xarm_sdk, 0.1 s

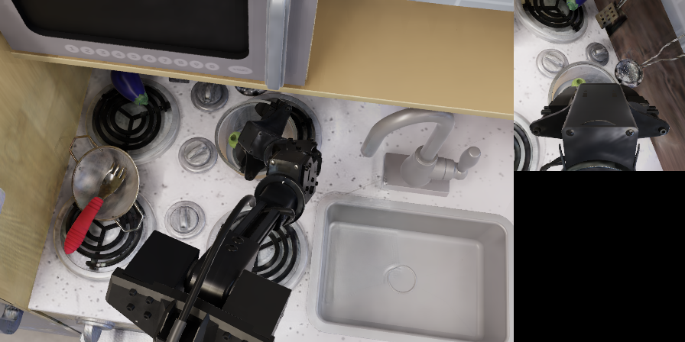R 411 -41 103, 61 38 -70, 79 -38 48, 45. Camera 72 -85 821, 37 5 -93, 12 -99 0
arm.set_servo_cartesian([411.2, -40.8, 102.7, 145.3, -31.8, 84.4])
arm.set_gripper_position(685)

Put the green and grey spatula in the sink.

arm.set_servo_cartesian([412.8, -42.2, 104.5, 144.9, -31.5, 84.7])
arm.set_gripper_position(678)
